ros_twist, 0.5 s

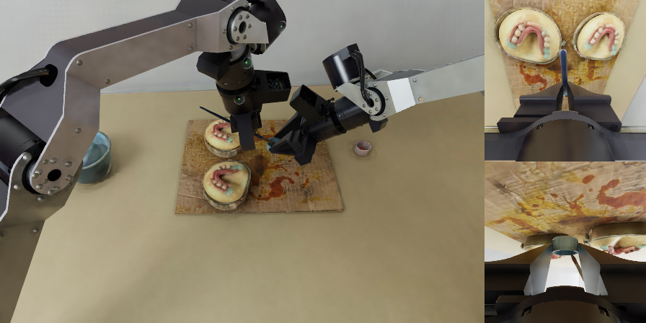R 406 -47 55, 27 70 -67, -93 36 0, 31. L 385 8 108, 23 -17 -96, 97 5 22, 4. Camera -66 46 515, 68 -4 -73, -6 -100 -1

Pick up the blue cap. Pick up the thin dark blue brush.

right_twist: {linear: {x: 0.000, y: 0.000, z: 0.000}, angular: {x: 0.00, y: 0.00, z: 0.00}}
right_gripper: {position: 0.018}
left_twist: {linear: {x: -0.110, y: 0.084, z: -0.035}, angular: {x: -0.01, y: -0.01, z: 0.00}}
left_gripper: {position: 0.000}
